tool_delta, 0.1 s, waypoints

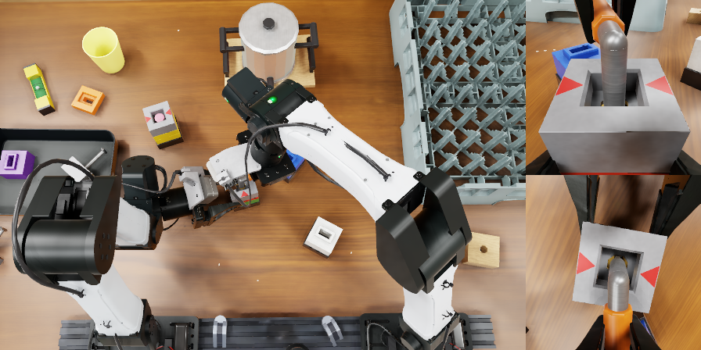R -17 786 255, -20 98 -9, -45 -1 89, 15. L -65 845 235, 94 23 27, 28 0 -96, 52. Camera 898, -1 95 30, 100 1 0

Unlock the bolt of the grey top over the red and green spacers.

R506502478497498514485 L500500500500500501490
